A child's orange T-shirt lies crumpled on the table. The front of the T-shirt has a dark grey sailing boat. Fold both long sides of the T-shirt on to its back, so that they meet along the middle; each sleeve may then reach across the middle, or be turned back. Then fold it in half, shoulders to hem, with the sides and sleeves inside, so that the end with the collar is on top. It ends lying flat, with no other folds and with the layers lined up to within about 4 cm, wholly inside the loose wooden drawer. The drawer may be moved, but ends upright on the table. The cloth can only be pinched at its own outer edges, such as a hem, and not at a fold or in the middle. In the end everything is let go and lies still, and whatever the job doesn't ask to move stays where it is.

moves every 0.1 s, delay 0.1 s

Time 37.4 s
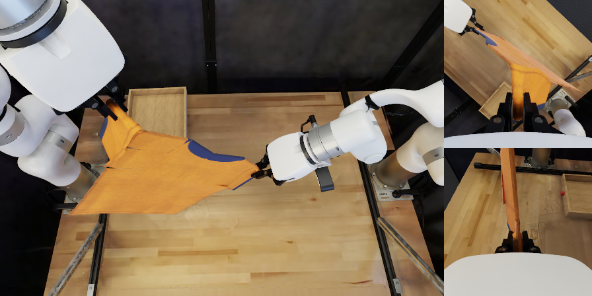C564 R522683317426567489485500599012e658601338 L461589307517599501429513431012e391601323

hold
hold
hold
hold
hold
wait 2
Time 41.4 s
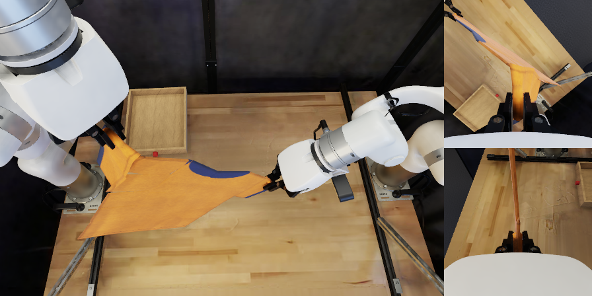C564 R529677306434574485484506598012e666603340 L460592296507599492435498424012e406606318

hold
hold
hold
hold
hold
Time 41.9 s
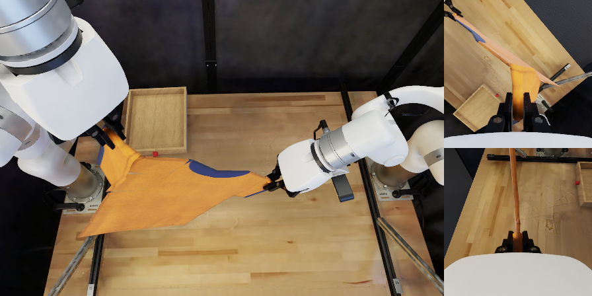C564 R529677306434574485484506598012e666603340 L460592296507599492435498424012e406606318

hold
hold
hold
hold
hold
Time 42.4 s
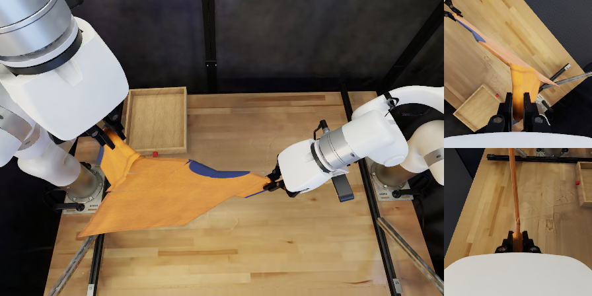C564 R529677306434574485484506598012e666603340 L460592296507599492435498424012e406606318

hold
hold
hold
hold
hold
hold
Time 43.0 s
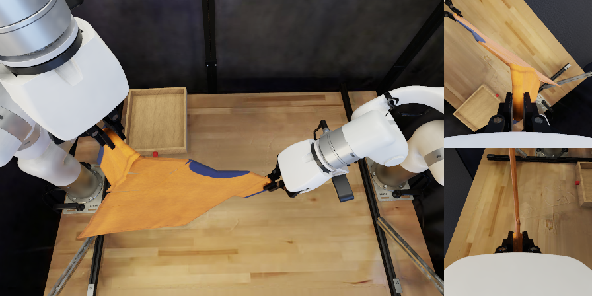C564 R529677306434574485484506598012e667603340 L460592296507599492435498424012e406606318

hold
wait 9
R503497495499500499490 L500502495499499501490
R506495491499500498490 L500503491498497503490
R506491488499499498490 L501504489497497503490
R506491488499499498490 L501504490497498503490
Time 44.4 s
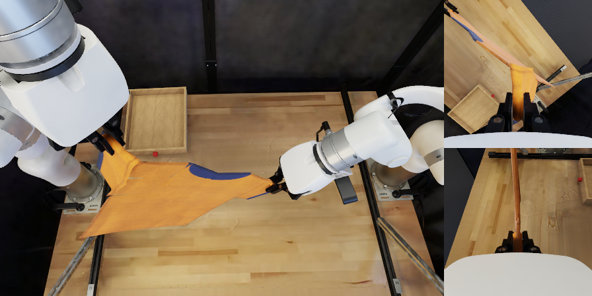C564 R531676304436575484484508598012e668603340 L460592294505599489437495423012e407606318

R505491488498499498490 L501504490498498503490
R506492489498499498490 L501504490498497503490
R506492489498500498490 L500503489497498503490
R505492490499500498490 L500503491497498503490
R505492489499499498490 L501503491498498502490
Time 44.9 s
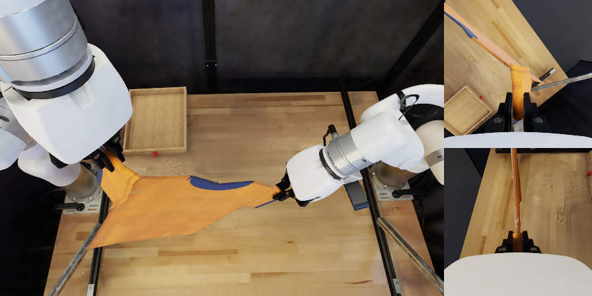C564 R534673298440578481484511598012e670604341 L460594288500599484441487420012e408606318

R505491489498499498490 L501503490498497502490
R506491488498499498490 L499503489498497502490e489495503
R506491489499500498490 L499504490498498503490
R506491489499500498490 L499504490498498503490
R505491488499499498490 L501503490498498503490
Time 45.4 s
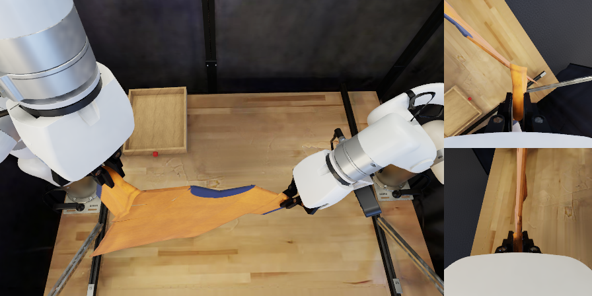C564 R538670293444580479484515598012e671604342 L461596282497598480445482418012e405605318

R505491488498499498490 L499503490497498503490
R505492489498499498490 L501503491497498501490e491497502
R505492490499499498490 L498503493499497502490
R505491490499500498490 L500503491499497502490e500500499
R506490489498500498490 L502502490498498502490
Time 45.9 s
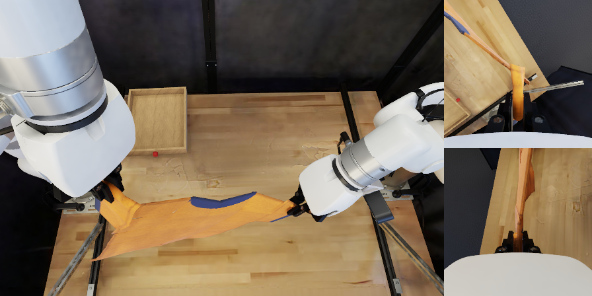C564 R541667287448582476483518597012e672604342 L461597277494597476450476417012e402604319

R506490488498499498490 L500502490498498502490
R505490489499499498490 L501502490498497501490
R505491489499499498490 L499502490499498501490
R506491488498499498490 L499501490499498502490
R505492489498500498490 L500501490498498502490
